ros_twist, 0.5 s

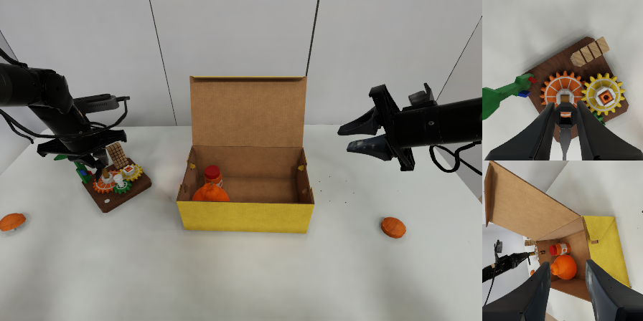R 385 -215 197, 50 66 -55, -19 -54 -82, 35. L 451 315 92, 28 6 -96, 25 -97 1, 21. Camera 15 -16 491, 73 1 -68, -1 -100 -2

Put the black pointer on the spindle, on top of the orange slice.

right_twist: {linear: {x: 0.000, y: 0.000, z: 0.000}, angular: {x: 0.00, y: 0.00, z: 0.00}}
right_gripper: {position: 0.034}
left_twist: {linear: {x: 0.005, y: 0.002, z: -0.017}, angular: {x: -0.01, y: 0.02, z: 0.04}}
left_gripper: {position: 0.000}
